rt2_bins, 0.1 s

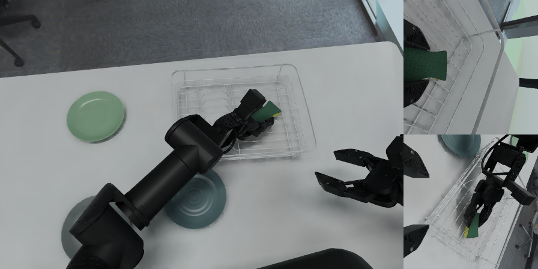R 312 -286 191, 58 41 -71, 57 -82 -1, 71. L 536 -214 48, 42 -72 -54, -86 -51 1, 46. Camera 153 44 819, 41 -6 -91, -15 -99 0

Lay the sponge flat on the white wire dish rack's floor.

0 128 128 128 128 128 128 85 129 128 128 129 127 127 85
